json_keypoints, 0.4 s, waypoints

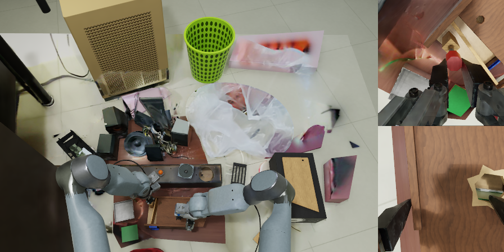R 327 24 87, 0 20 -98, 100 -1 -1, 90. L 401 218 142, 0 0 -100, -71 -70 0, 16. Camera 74 -16 1528, 48 3 -88, 2 -100 -2
{"right": {"points": [327.9, -0.4, 204.4, 272.3, 24.1, 87.1, 382.6, 23.2, 86.5]}, "left": {"points": [400.8, 218.1, 262.3, 388.7, 205.6, 142.2, 414.0, 230.6, 142.4]}}

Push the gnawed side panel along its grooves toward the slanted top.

{"right": {"points": [326.8, -26.3, 206.0, 271.8, -9.0, 87.3, 381.6, -9.1, 87.1]}, "left": {"points": [400.8, 217.9, 262.5, 392.9, 209.8, 142.5, 409.2, 226.0, 142.5]}}
